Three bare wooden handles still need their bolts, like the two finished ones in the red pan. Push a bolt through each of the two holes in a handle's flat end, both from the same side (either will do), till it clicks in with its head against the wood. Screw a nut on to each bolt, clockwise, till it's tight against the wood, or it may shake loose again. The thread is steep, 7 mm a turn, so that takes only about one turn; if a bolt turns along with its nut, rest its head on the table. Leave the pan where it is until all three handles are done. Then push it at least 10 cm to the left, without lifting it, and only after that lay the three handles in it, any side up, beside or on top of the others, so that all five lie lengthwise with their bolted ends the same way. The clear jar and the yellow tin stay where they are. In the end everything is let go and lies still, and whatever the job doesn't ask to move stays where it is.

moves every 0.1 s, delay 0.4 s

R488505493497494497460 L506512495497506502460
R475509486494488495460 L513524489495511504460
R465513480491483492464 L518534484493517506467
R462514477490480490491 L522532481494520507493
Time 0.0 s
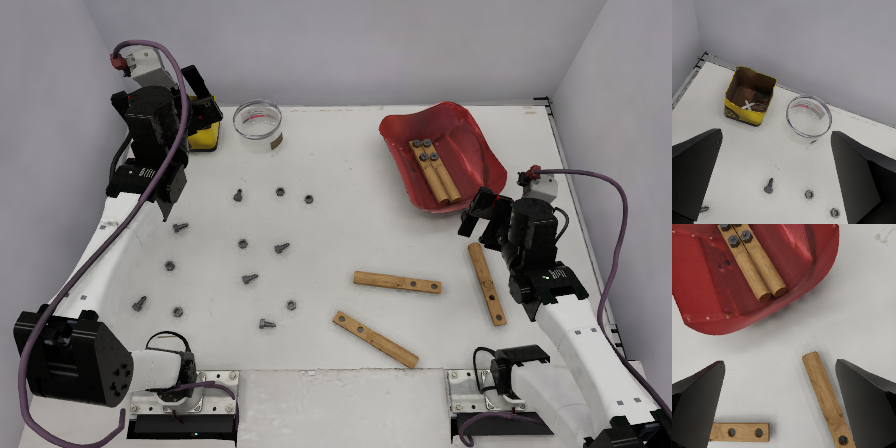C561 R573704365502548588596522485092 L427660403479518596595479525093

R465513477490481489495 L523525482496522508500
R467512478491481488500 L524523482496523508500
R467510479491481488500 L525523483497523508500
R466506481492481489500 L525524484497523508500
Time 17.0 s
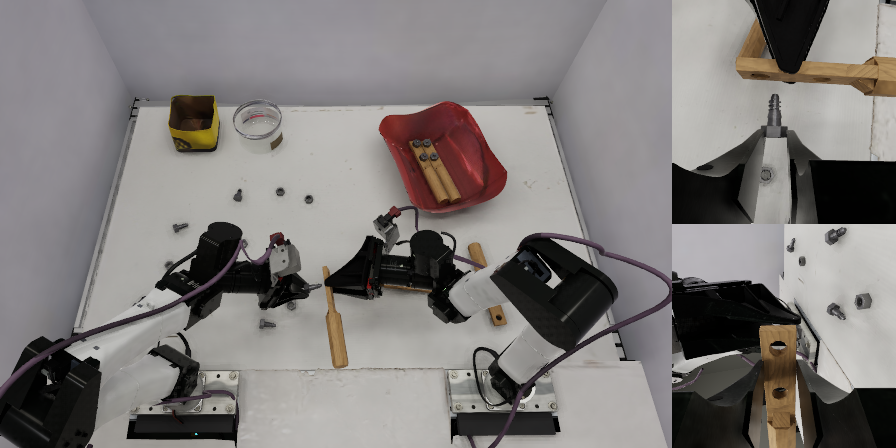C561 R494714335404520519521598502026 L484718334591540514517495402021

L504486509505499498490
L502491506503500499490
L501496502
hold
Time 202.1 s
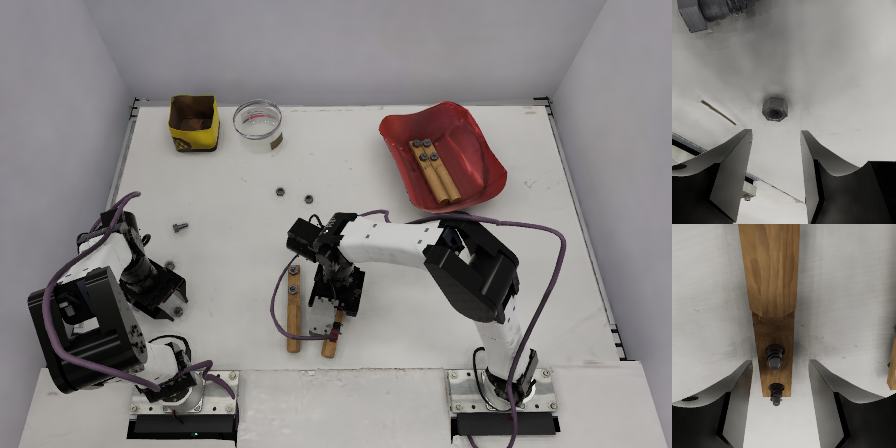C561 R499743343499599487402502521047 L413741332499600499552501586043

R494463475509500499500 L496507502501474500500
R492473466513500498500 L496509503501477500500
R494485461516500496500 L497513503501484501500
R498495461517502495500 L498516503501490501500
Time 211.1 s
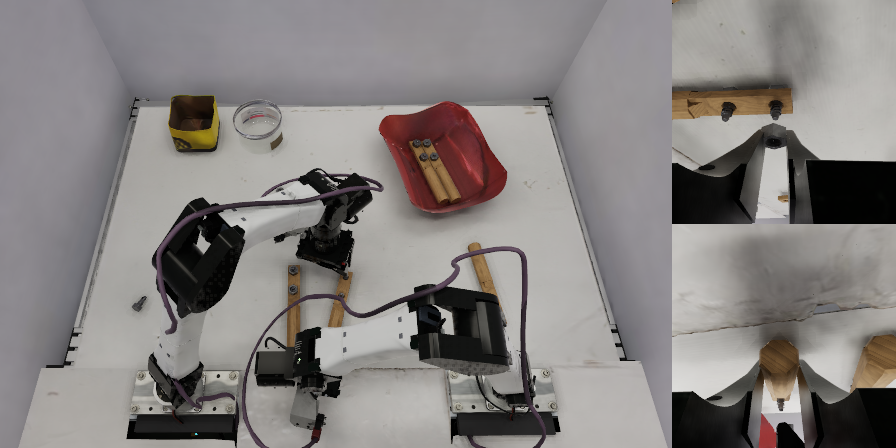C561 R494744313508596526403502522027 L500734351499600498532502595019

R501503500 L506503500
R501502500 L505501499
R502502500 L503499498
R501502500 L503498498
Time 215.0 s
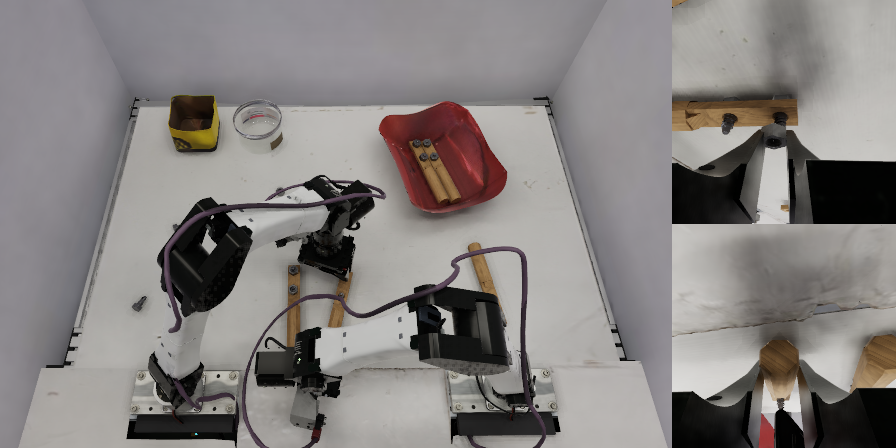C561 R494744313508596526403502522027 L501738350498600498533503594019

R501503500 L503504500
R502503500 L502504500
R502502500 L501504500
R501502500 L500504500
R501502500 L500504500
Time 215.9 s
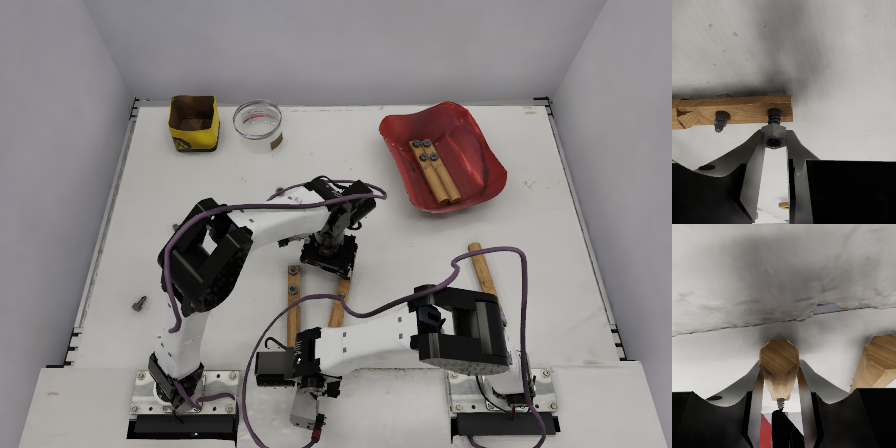C561 R494744313508596526403502522027 L502738350499600499533501595019

R501502500 L500502500
R501502500
R501502500
R501502500
R501502500
R501502500
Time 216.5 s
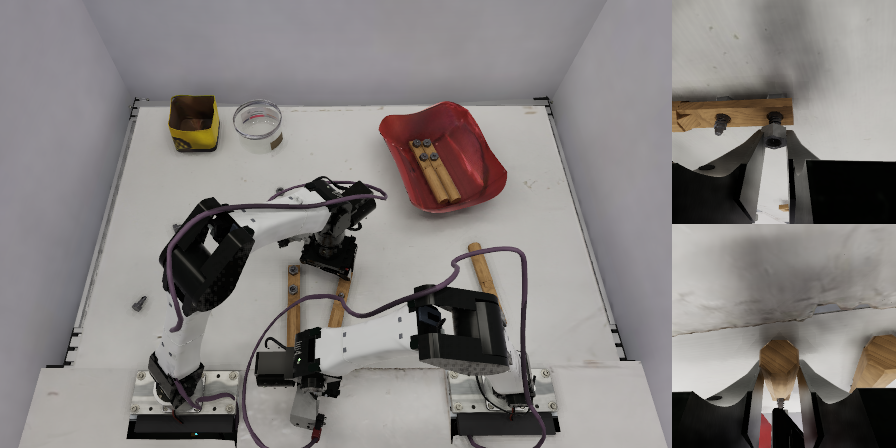C561 R494744313508596526403502522027 L502739350498600499533502594019

R501502500
R501502500
R501502500
R501502500
R501502500
R501502500 L500500501
R501502500 L500501501
R501502500 L500502501
R501502500 L500504501
R501502500 L499507500
R501502500 L499509500
R501502500 L497512499501508500490
R501502500 L494515497500516500490
R501502500 L494515497500539500490
R501502500 L494516496500558501490
R501502500 L495516496499573502490
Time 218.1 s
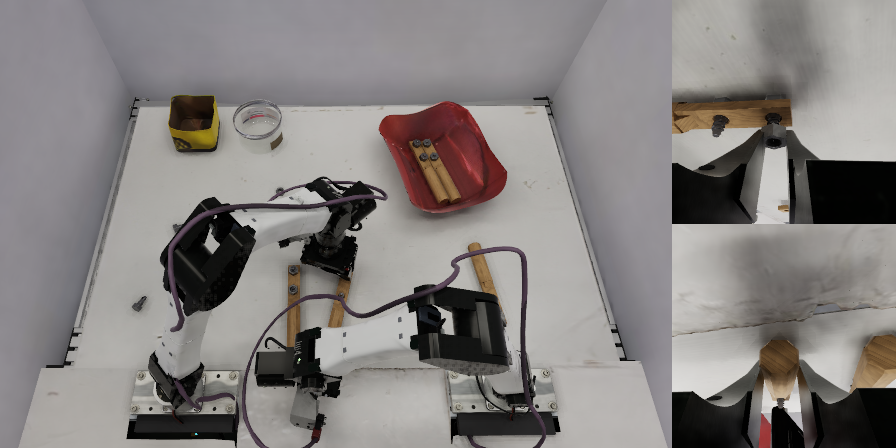C561 R494744313508596526403502522027 L502739351499600499534501594019

R501502500 L495516496499581502490
R501502500 L495516496499585502490
R501502500 L494515496499587502490
R501502499 L494512496499589502490
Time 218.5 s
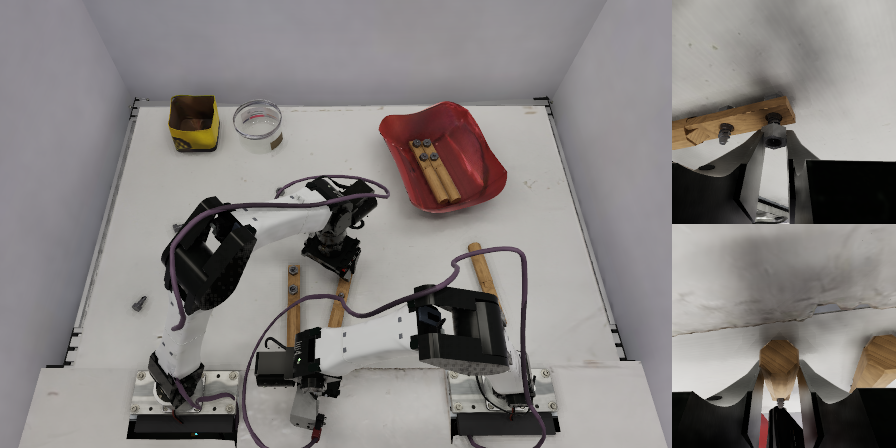C561 R494744313508596526403502522027 L502739350500600501567499574019

R501502500 L493512496499589503490
R501502500 L493512496499589503490
R501502500 L492513496499589503490
R501502500 L492513496499589504490
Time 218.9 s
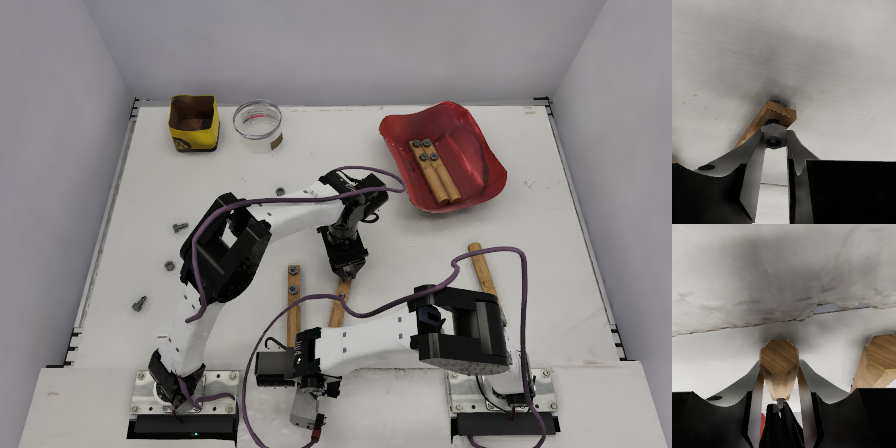C561 R494744313508596526403502523027 L503741351501600501600499507019

R501502500 L491513496499589504490
R501502500 L491513496498588505490
R501502500 L490514497498588505490
R501502500 L489514497498578505490
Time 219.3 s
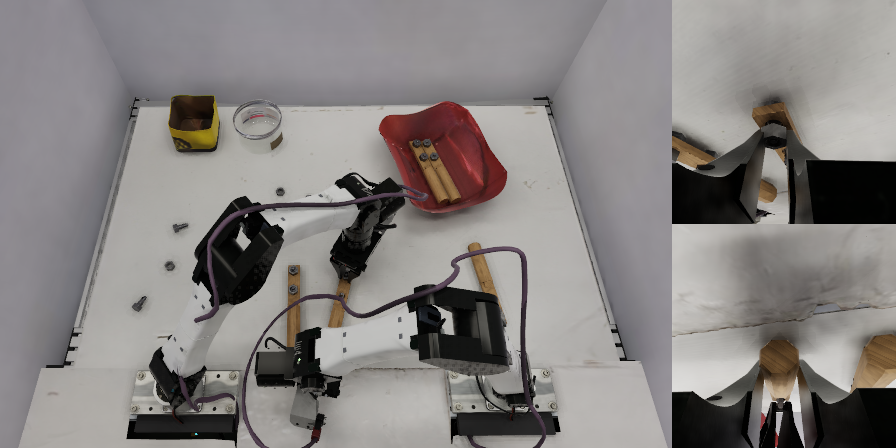C561 R494744313508596526403502523027 L504741351502600503574500433019

R501502499 L489514498498569504490
R501502500 L489514498498561504490
R501502500 L490514497497557504490
R501502500 L490514497497555504490
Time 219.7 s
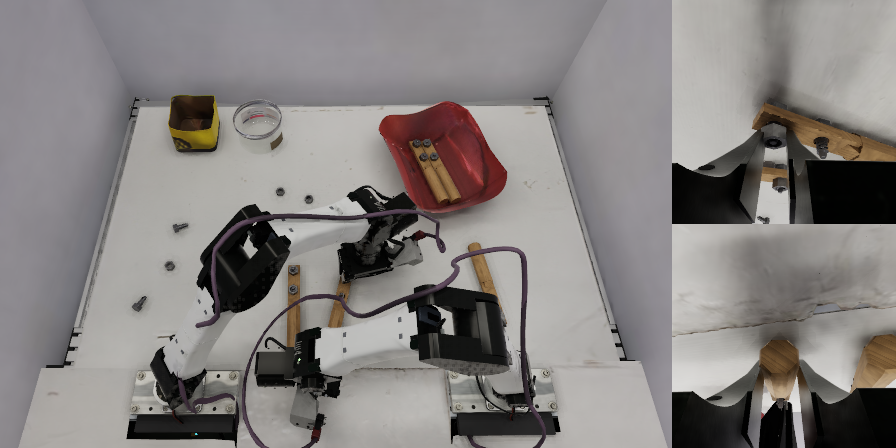C561 R494744313508596526403502523027 L504741350502600503503503400019

R501502500 L490514497497554504490
R501502500 L490514497497554504490
R501502500 L490515498497553504490
R501502500 L492508500497547504490
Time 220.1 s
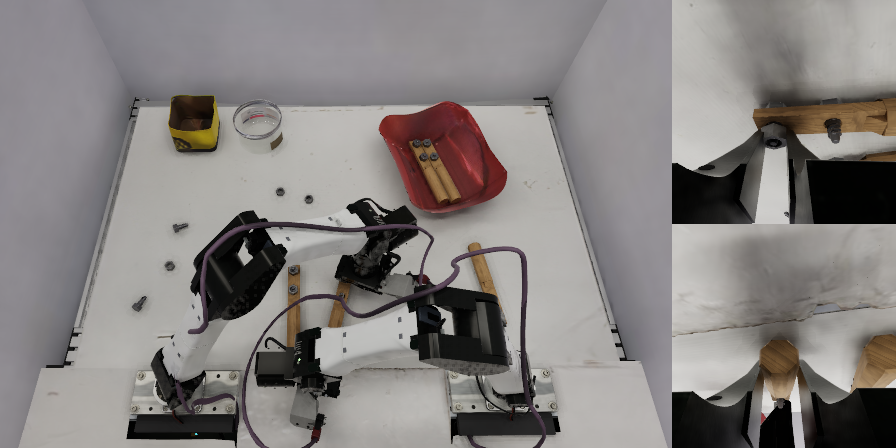C561 R494744313508596526403502523027 L504741349502600503451503413019

R501502500 L495501501497541504490
R501502500 L495501501497529503490
R501502499 L495501501498518502490
R501502500 L495501501498510501490
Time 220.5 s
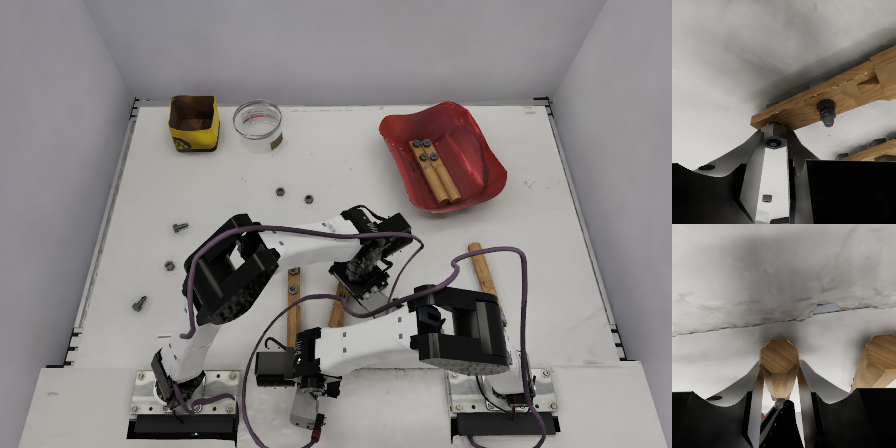C561 R494744314508596526403502523027 L504741349501600502414502449019

R501502500 L495501502499505500490
R501502500 L495501502499503500490
R501502500 L495501502
R501502500 L495501501
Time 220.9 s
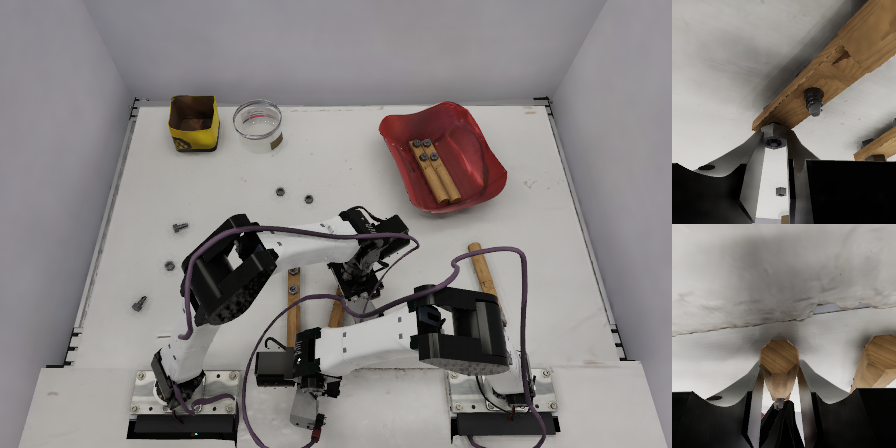C561 R494744314508596526403502523027 L503741349499600500406499465019

R501502499 L496501501
R501502500 L496501501
R501502500 L496501501
R501502500 L496501501
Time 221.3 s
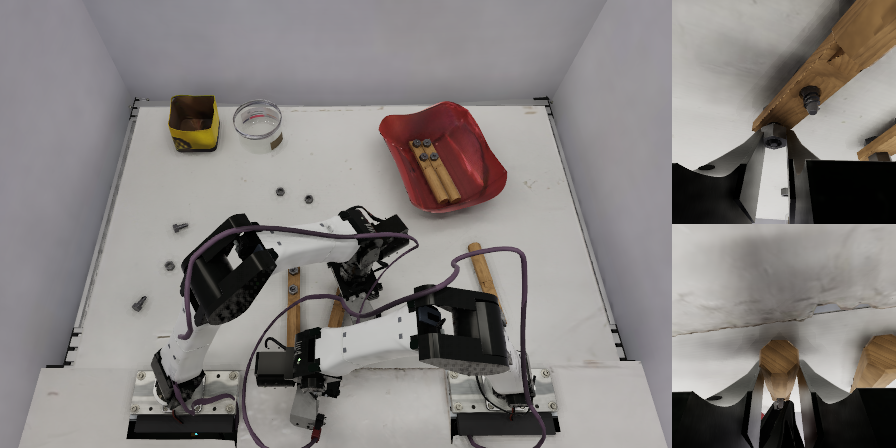C561 R494744314508596526403502523027 L503741349499600499405499468019

R501502500 L496501500
R501502500 L497501500
R501502500 L497501500
R501502500 L497501500500499501520
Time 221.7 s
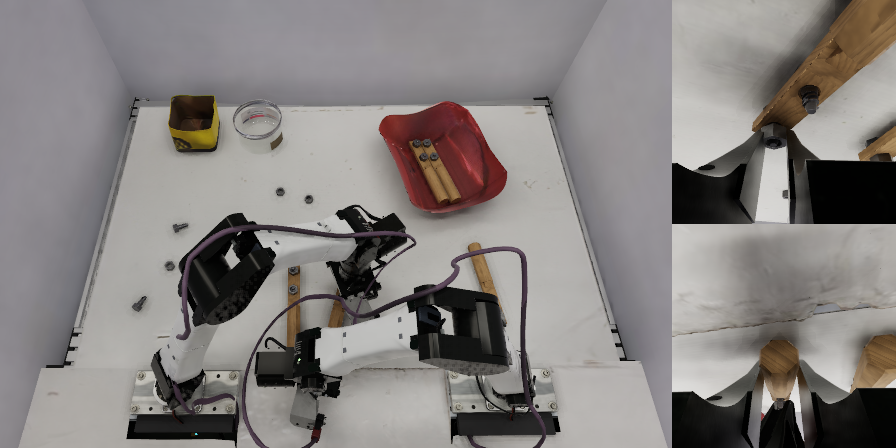C561 R494744314508596526403502523027 L503741349500600499405500469019

R501502500 L497501500500499501520
R501502500 L497501500500499501518
R501502499 L503499499
R501502500 L507498496
R501502500 L507498496
R501502500 L506498497
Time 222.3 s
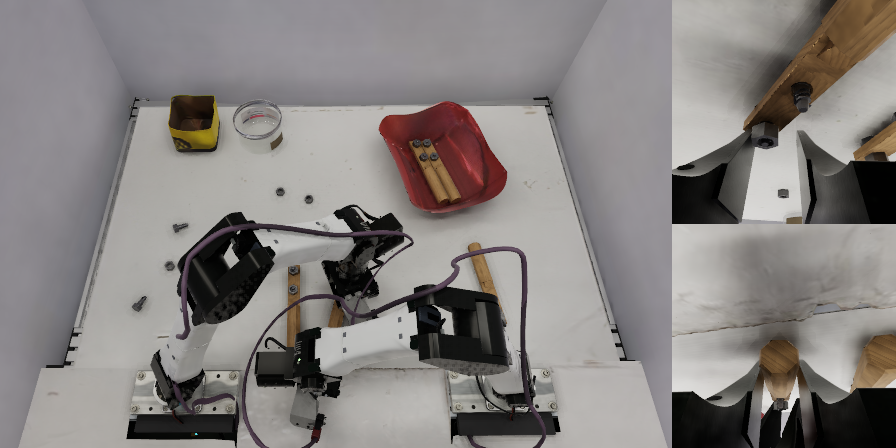C561 R494744314508596526403502523027 L500742350498600499406498467038

R501502500 L506483498
R501502500 L505469498
R501502499 L505471499500493499500
R501502499 L504479500500484498500
R501502500 L501488499500464498500
R501502500 L500493498500446498500
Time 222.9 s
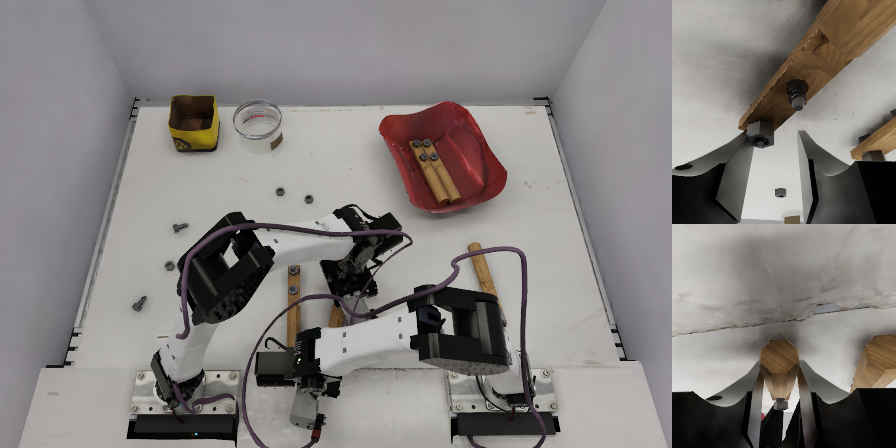C561 R494744314508596526403502523027 L501741350497600499405497467038

R501502499 L501496499500433498500
R501502500 L501501499499425499500
R501502500 L498505497498422500500
R501502500 L497505496498420500500
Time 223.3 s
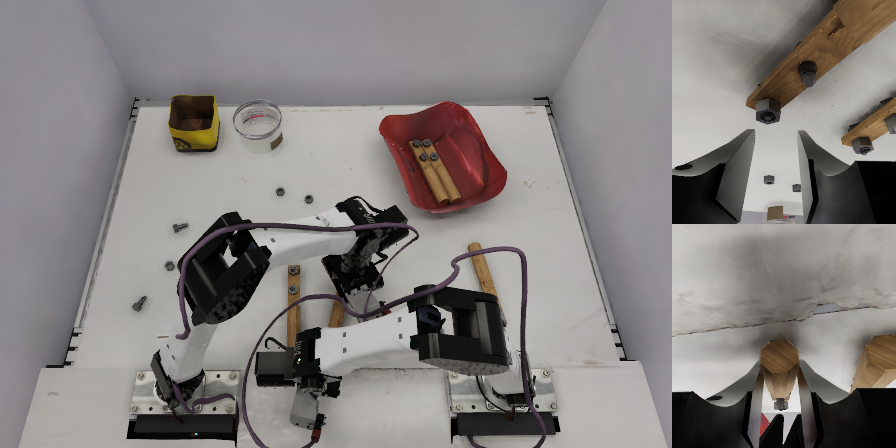C561 R494744314508596526403502523027 L502735350499600500416499446038

R501502500 L496503498498418500500
R501502500 L498502499499418499500
R501502500 L500502500499418499500
R501502500 L501502499499418499500
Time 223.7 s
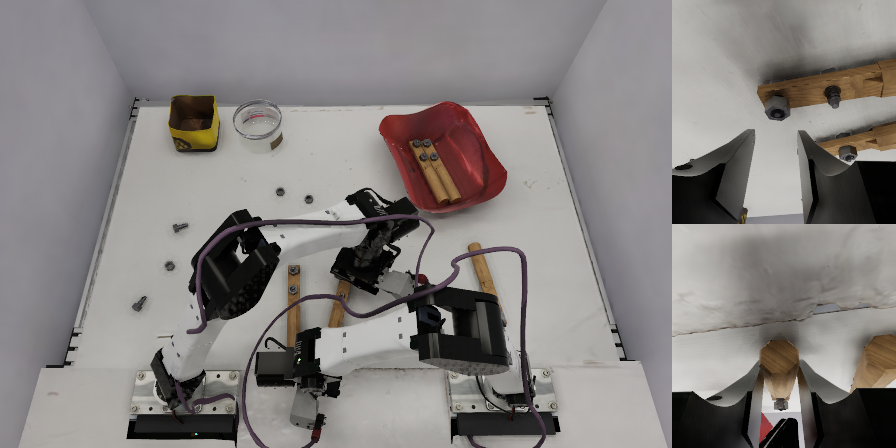C561 R494744314508596526403502523027 L503736350499600501469501405038

R501502500 L503502499499418499500
R501502500 L504503500500418499500
R501502500 L506503501500418499500
R501502500 L505503501500419499500
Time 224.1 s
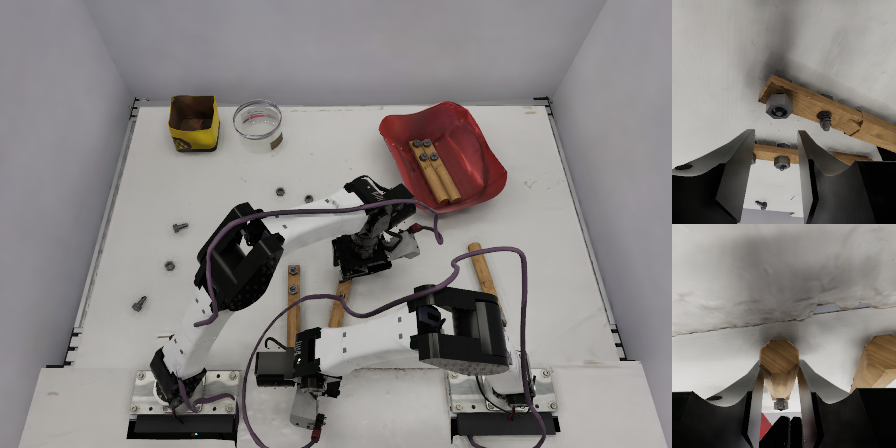C561 R494744314508596526403502523027 L501736350498600501551502414038

R501502500 L504503500500419499500
R501502500 L504501502502418498500
R501502500 L508495506505418497500
R501502500 L510490510507418496500
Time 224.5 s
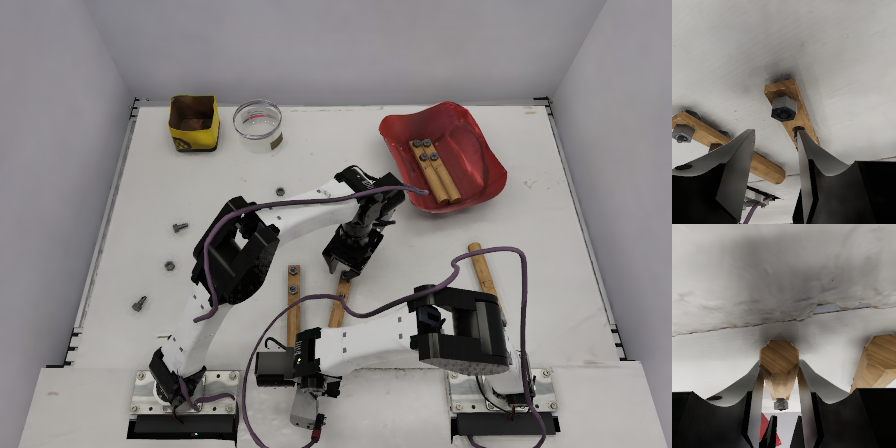C561 R494744314508596526403502523027 L501737350497600500593503463038

R501502500 L510491513507418497500
R501502500 L508494514506417497500
R501502500 L506496513505431497500
R501502499 L504499513505444498500
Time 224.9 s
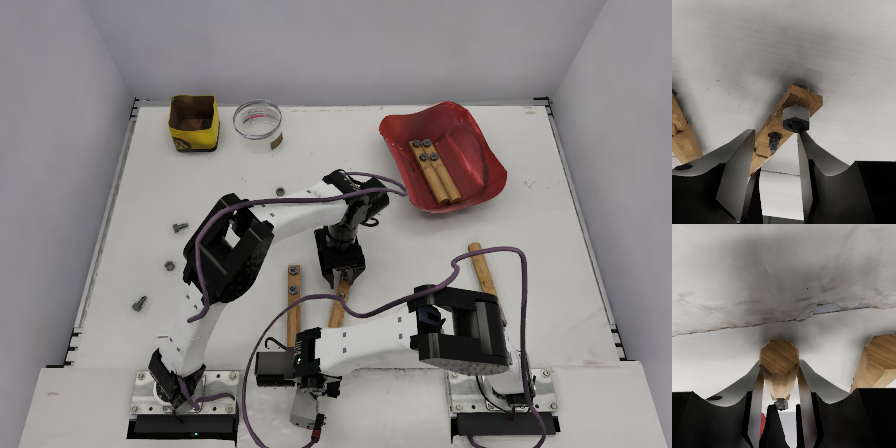C561 R494744314508596526403502523027 L500739347494600496593507536038

R501502500 L503502512505464498500
R501502500 L502504510504478498500
R501502500 L501507508504488498500
R501502500 L500507507504494499500
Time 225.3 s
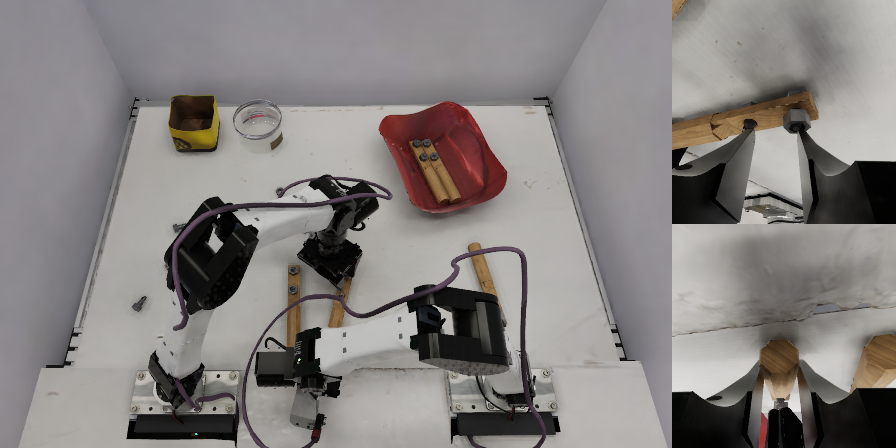C561 R494744314508596526403502523027 L500738347496600496550506586038

R501502500 L500508508503496499500
R501502500 L501508508503497500500
R501502500 L500508507503498500500
R501502500 L499508506
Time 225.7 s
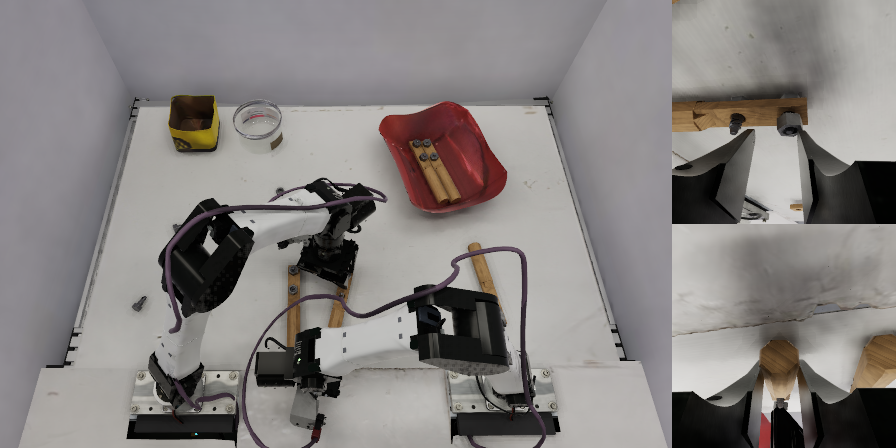C561 R494744314508596526403502523027 L501739348498600496535504593038

R501502500 L498508505
R501502500 L497507504
R501502500 L497507504
R501502500 L497507504
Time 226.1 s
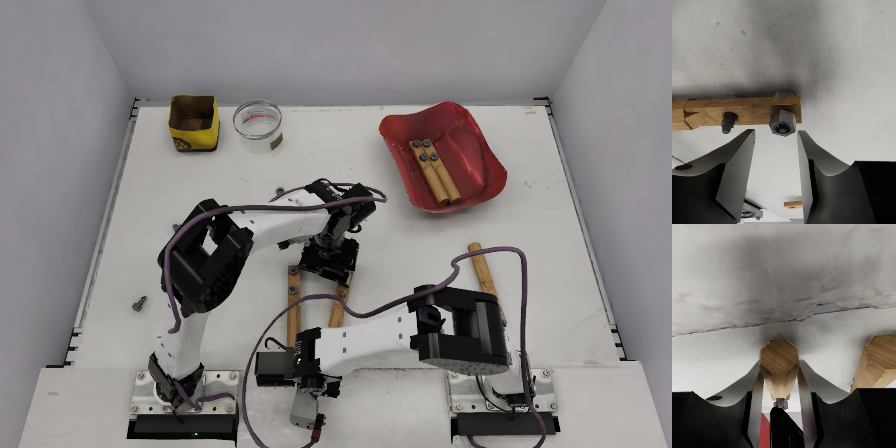C561 R494744314508596526403502523027 L502739349500600498534502594038

R501502500 L498505503
R501502500 L499504502
R501502500 L499502501
R501502499
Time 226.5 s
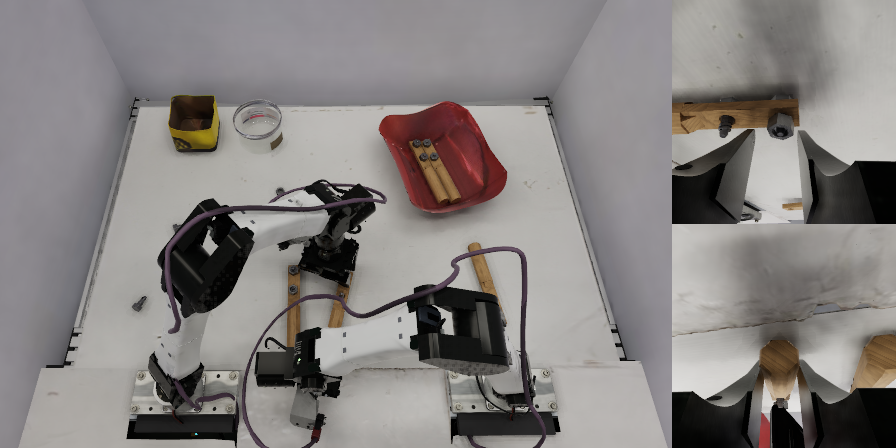C561 R494744314508596526403502523027 L502740349499600499534501594038

R501502500
R501502500
R501502500 L499499500499516501500
R501502500 L499499500499532501500
